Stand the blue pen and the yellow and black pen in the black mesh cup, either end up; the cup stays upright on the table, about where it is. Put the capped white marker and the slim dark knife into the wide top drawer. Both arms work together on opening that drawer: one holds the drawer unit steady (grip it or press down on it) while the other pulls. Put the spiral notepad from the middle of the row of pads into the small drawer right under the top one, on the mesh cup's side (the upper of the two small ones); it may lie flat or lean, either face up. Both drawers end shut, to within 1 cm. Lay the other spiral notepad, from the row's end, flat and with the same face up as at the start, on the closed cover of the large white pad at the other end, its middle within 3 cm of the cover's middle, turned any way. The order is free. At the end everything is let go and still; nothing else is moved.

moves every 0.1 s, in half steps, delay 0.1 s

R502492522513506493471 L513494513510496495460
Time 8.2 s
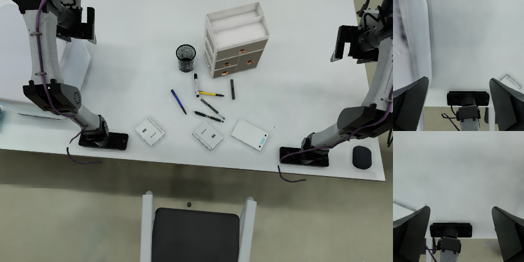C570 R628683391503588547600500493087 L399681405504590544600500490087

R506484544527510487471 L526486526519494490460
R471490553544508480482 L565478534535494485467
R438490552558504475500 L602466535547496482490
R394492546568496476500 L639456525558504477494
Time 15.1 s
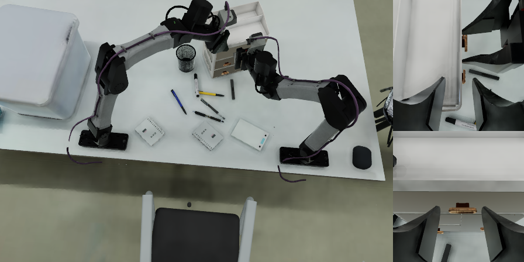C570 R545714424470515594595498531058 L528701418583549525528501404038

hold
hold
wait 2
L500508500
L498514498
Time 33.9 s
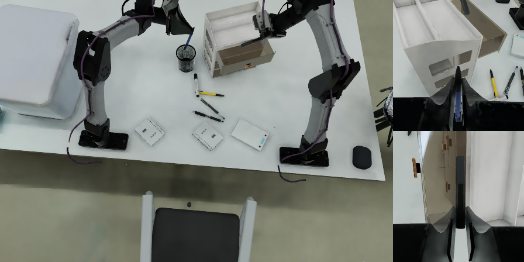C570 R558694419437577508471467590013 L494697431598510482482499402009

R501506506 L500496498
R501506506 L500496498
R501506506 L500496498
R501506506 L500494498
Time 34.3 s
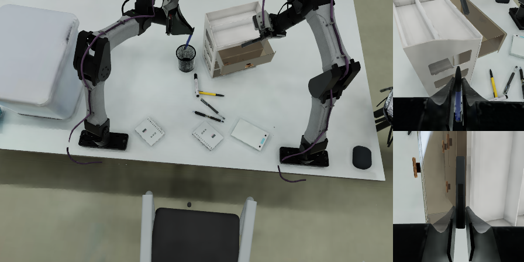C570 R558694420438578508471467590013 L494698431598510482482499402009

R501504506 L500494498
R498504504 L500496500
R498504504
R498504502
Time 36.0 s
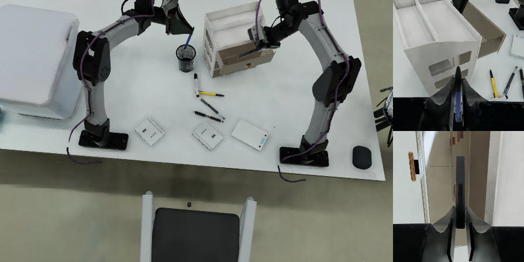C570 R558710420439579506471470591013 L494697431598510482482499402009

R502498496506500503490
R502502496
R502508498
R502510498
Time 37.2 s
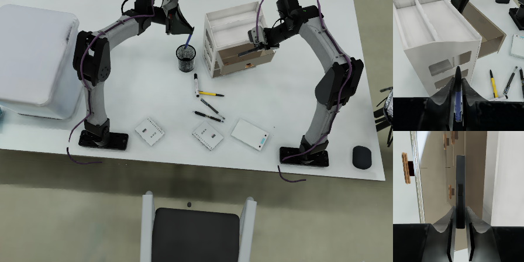C570 R558711421437577510471465589013 L494697431598510482482499402009

R503502494
R503502494
R503502494
R501502494
R501502494
R501502494
R503502494
R503502494
R501502494
R501502494496500498514 L500508502502500500492
R504502496496500498510 L502516502504500498492
R503500494496500498508 L502534504
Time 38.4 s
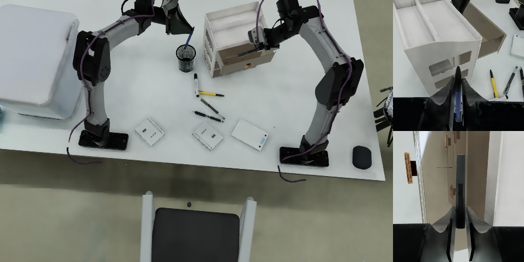C570 R559712419438579507471469590023 L494697431598510482482500402009

R498494500498500500500 L502552504
R500484496496502498500 L502578504502500500492
R503476492492504497500 L502594502
R498444502500516496500 L502612504
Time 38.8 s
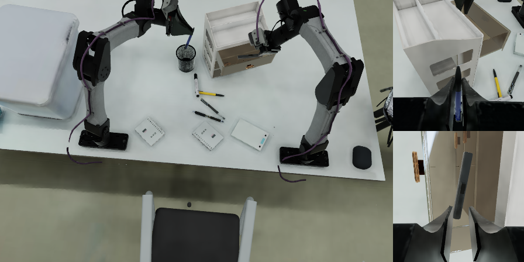C570 R560711416440580504470473592022 L494700431598509483482504402009

R489422515508530497500 L500626504
R469414489510542497500 L500628502
R449410452508552495500 L500622500496500502492
R431396426512558499500 L500600498
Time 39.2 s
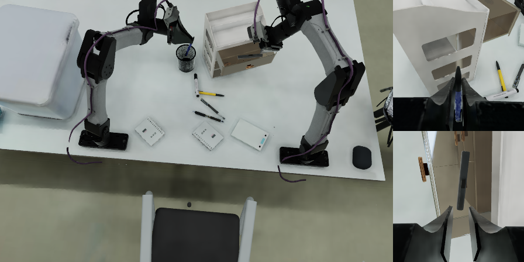C570 R557703412447584510482477596022 L494714431598510482482502402009

R422386419518564504500 L498584496496500502492
R412414438521578514500 L497566494
R402446461524590522500 L497558494494500503492
R393512476520602520500 L497554494494500503492
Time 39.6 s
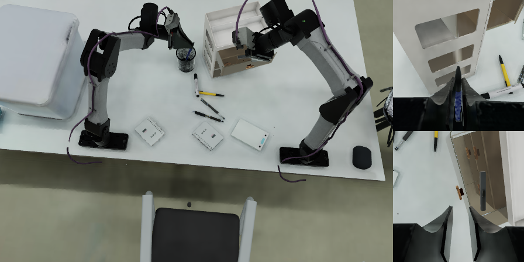C570 R544692392455586525505474596022 L494719432598510483482502402009

R388554482520608520500 L495554492492500503492
R392566478520610520500 L495552492492500503492
R391560474524612522500 L495550492490500505492
R374560483527604528500 L497550492490502505492
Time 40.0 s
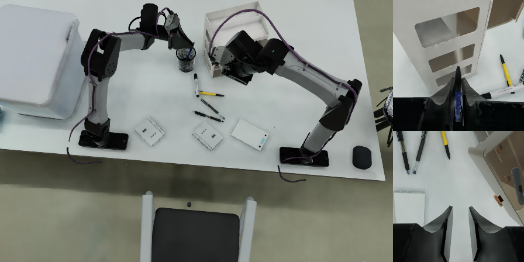C570 R532705380476587543542470585022 L494720432598509483482504402009

R362566486527596530500 L497550490490502505492
R356556531534582543500 L497544490490500505492
R364550569537572551500 L497528492494500503492
R389538603541566556500 L500508498
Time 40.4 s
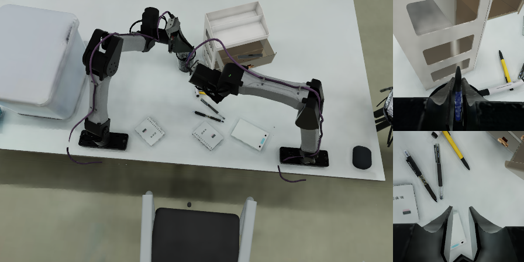C570 R516721376492582556570465562022 L494726431598511482482498402009

R395522626544562562500 L500496502
R406520633546560560500 L500496502
R410524637545558558500
R411534631543554554500
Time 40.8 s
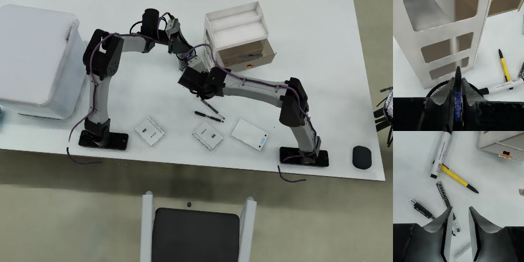C570 R508729390497573569588470536022 L494726431598511482482499402009

R415544624541550551500
R425550601534538543500
R435554582529528535500
R451534559523518528500
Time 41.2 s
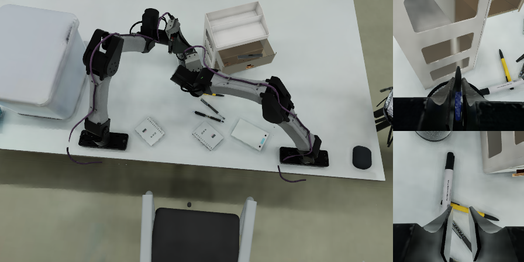C570 R503742402503566575595475517022 L494726431598511482482499402009

R458516546520512522500
R461494540520510522500
R463484539520510522500
R465486537518508520500
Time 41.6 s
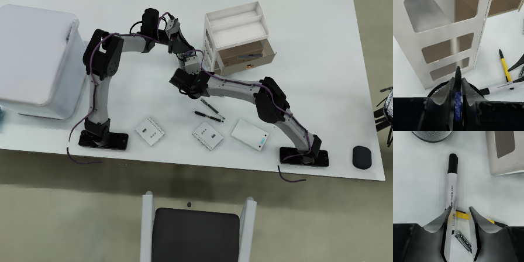C570 R502746403504565576596476515022 L494726431598511482482499402009

R465486537518508520500
R465488535518508520500
R465488535518508520500
R469488531516506519500
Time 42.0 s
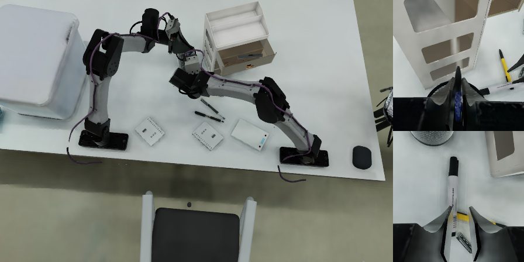C570 R500746404504563578597478513022 L494726431598511482482499402009

R474490524511504515500
R480490518507502511500
R485492509505502508500
R492496503
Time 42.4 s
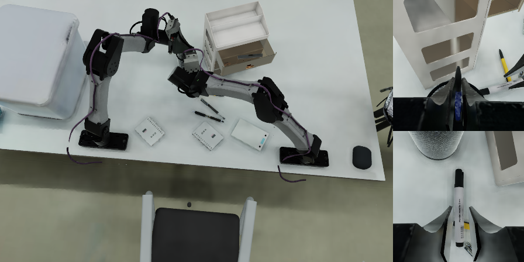C570 R498744408502559581598483510022 L494726431598511482482499402009

hold
R500504496
R500504496
R500504496
R500502496
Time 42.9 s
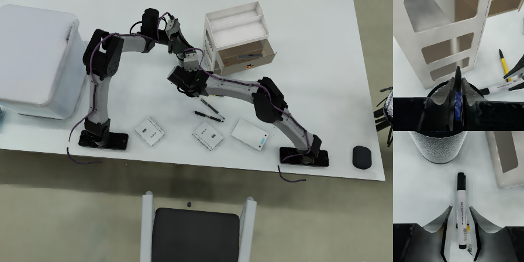C570 R497744408502559581598484509022 L494726431598511482482499402009

hold
hold
hold
R504502498
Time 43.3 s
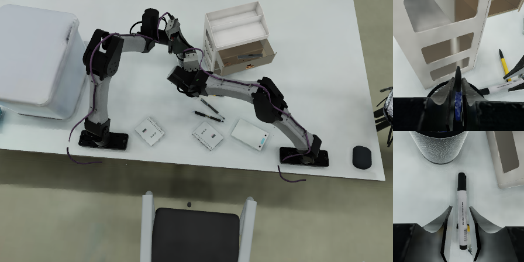C570 R497744408502559581598484509022 L494726431598511482482499402009

R504502498
R504502498
R508520497498498498520
R512536499498498498520
R514546499498498498512
R510536501
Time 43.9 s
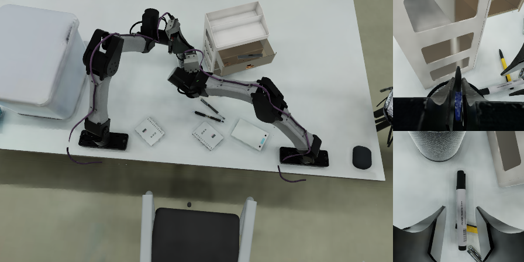C570 R499748407503560580598482510041 L494726431598511482482499402009

R500524504
R499520506
R501522506
R503524506
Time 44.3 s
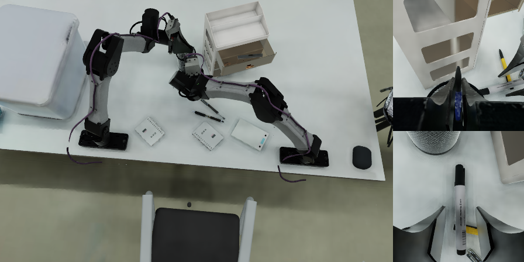C570 R499751407503559581598483509041 L494726431598511482482499402009

R505524506
R505526506
R506528503
R504524504
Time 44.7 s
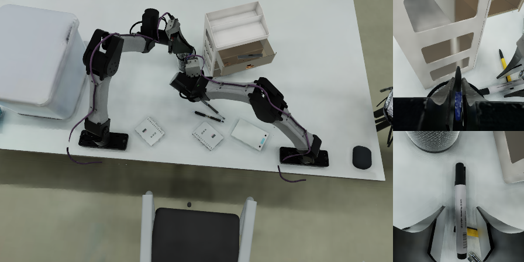C570 R499753407502559581598484509041 L494726431598511482482499402009

R504520504
R504516504
R504516504
R506516503
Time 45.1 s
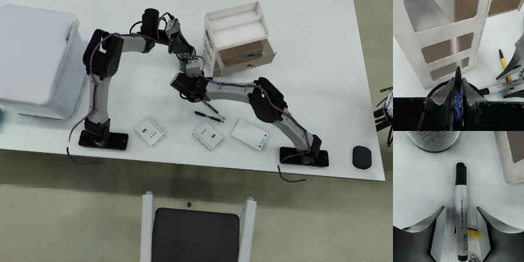C570 R499754407502559581598484509041 L494726431598511482482499402009

R506518503
R504514502
R504512500
R506512495
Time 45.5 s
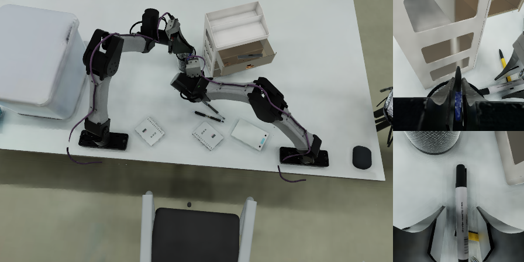C570 R499754408501558582599485509041 L494726431598511482482499402009

R506512495496498496500
R507512493496498496500
R507510493496498496500
R507510493496498496500
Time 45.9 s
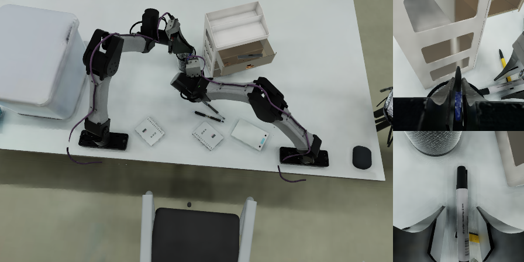C570 R499754409501557582599486509041 L494726431598511482482499402009

R507510493495498494500
R507510493493498495500
R507510493493498495500
R507510493494498497460
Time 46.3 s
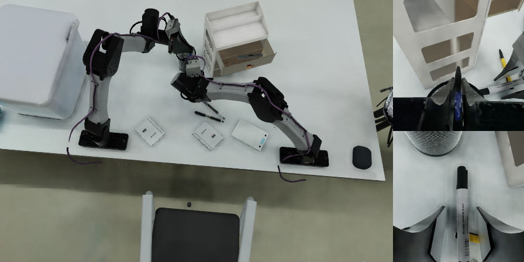C570 R499754409500557582599486509041 L494726431598511482482499402009

R505510493496498496460
R508508495496500496477
R508506495498500496486
R508506495498500496486
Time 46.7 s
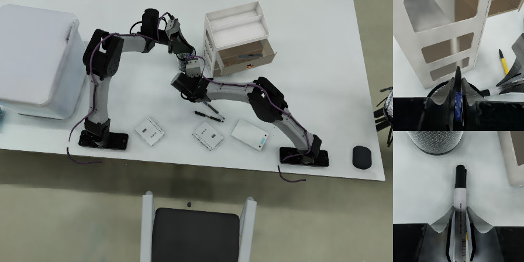C570 R498755409500558582599486510014 L494726431598511482482499402009

R508506495498500496486
R508506495
R508506495
R508502495
R510498495497500494490
R509486493495498492490
R509474491495496490490
R500452482495484488490
R489430473497474490490
R505398443497460486490
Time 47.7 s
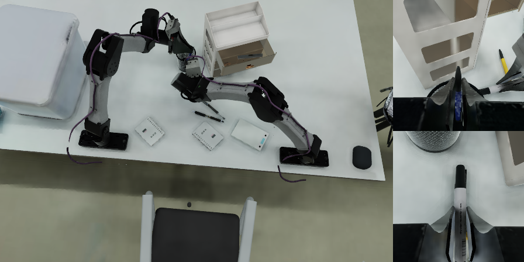C570 R500755407501560580597480515014 L494726431598511482482499402009

R516366416497448484490
R525336399499440484490
R514310394505436488490
R507296397508436495490
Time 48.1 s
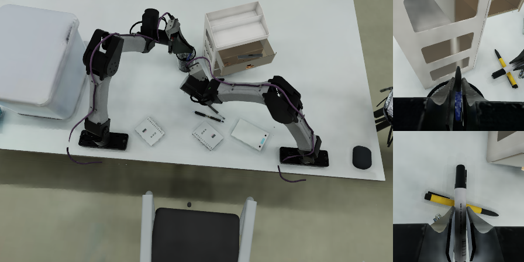C570 R511744392492569572584466542014 L494726431598511482482499402009

R511300403510436495490
R513306404508436495490
R517310404508436495490
R516326416504424496490
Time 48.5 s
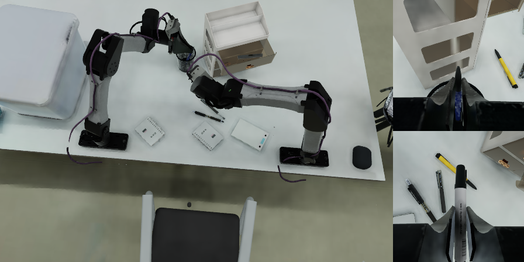C570 R515720376475572565563461567014 L494726431598511482482499402009

R514336430502412496490
R528350481498402498490
R542360520494396499490
R568376560492398499490
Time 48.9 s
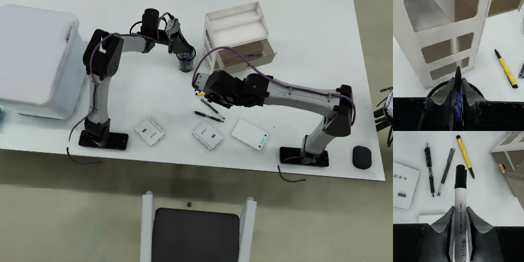C570 R523708369460581543524465590014 L494726431598511482482499402009

R579386571490396497490
R569386576494400505490
R556384583499404510490
R531420594505416516490
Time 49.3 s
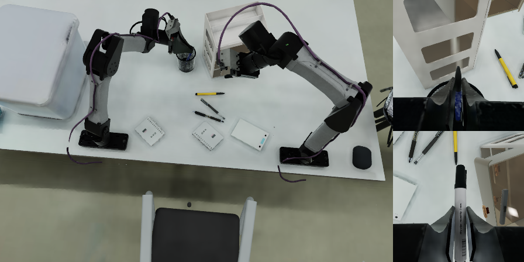C570 R539694387452586518488473596015 L494726431598511482482499402009

R515456595507426515490
R506488590505438516490
R500498592508446517490
R490498589518462518490
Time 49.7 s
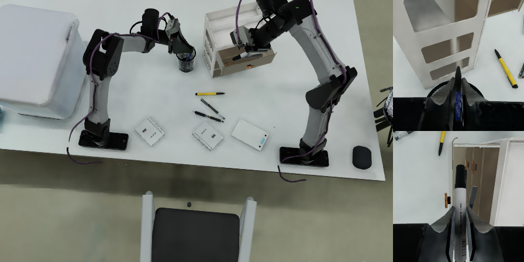C570 R545695407446584501464476590014 L494726431598511482482499402009

R484494584524474518490
R483488538519484512490
R481476514515488513490
R482468502513492511490
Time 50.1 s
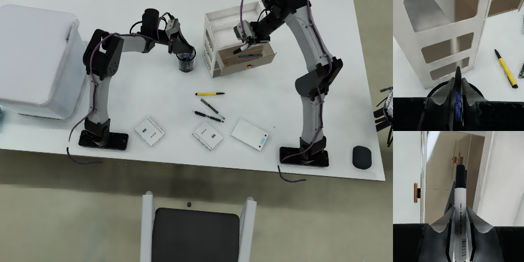C570 R547703415446584496458476587014 L494726431598511482482499402009

R480458506517494512490
R476450506519496514490
R478450506519496512490
R477446508521496514490
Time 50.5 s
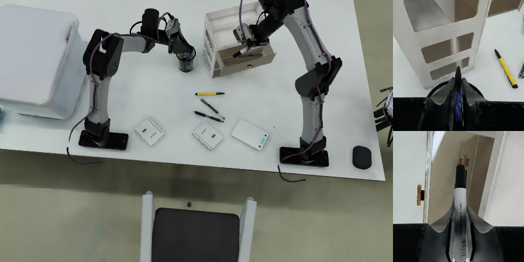C570 R547705414446584494456479587014 L494726431598511482482499402009

R477442510521496514490
R481444512521498514490
R485446509519498512490
R489458507515498509490
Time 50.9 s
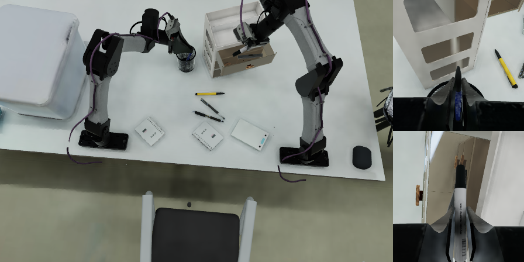C570 R546700415443582498457473586014 L494726431598511482482499402009

R490476505509498505490
R492498503
R496510502
R498512502
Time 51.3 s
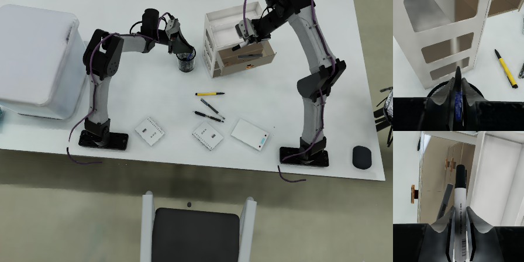C570 R544696415441580501457467584014 L494726431598511482482499402009

R500512502
R500512502
R500512502
R500512502
R500510502
R502510502
R500510502
R504538498
R507560493498502498490
R507552493
R501514506512502505490
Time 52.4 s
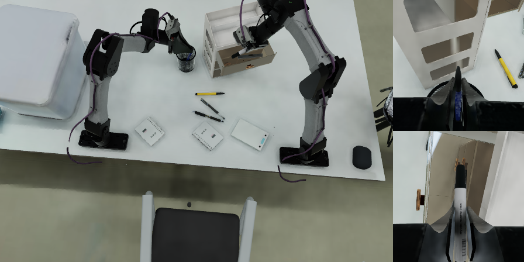C570 R546710412445583493456478587014 L494726431598511482482499402009

R497488516519502508490
R501492508517502507490
R503498506512502505490
R502494504510502503490
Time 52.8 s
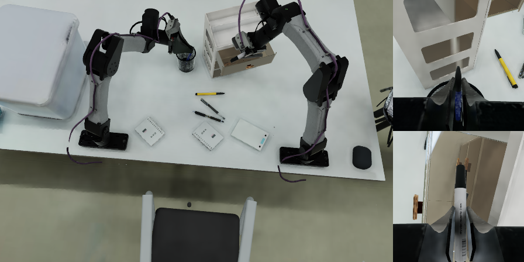C570 R545713414443582496456473586014 L494726431598511482482499402009

R502488504510502503490
R504492502508502501490
R506496497506502501490
R508502497
